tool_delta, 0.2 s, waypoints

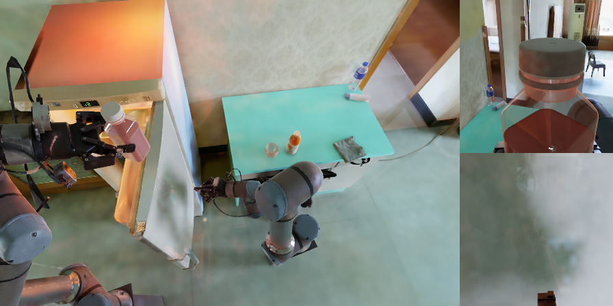R -159 1145 462, -89 43 17, 19 -1 98, 0. L -232 478 323, 84 40 37, 40 0 -92, 68. Camera 1331, 0 86 50, 100 0 0

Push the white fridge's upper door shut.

R491413507512503495499 L500500500500500500461
